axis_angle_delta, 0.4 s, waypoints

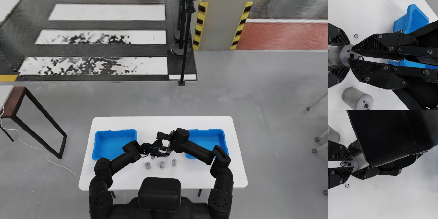R 489 -62 91, 4 21 -98, 99 -17 0, 11. L 490 -56 33, 14 -75 -64, -98 -18 0, 35. Camera -91 -1 1458, 56 -2 -83, -1 -100 1

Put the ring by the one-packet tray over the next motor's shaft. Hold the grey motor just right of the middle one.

right position: 0.1 0.8 0.1; rotation: 1.00 -0.07 0.03 2.1; gripper: 0.5
left rotation: -0.24 -0.97 0.06 0.6; gripper: 2.7
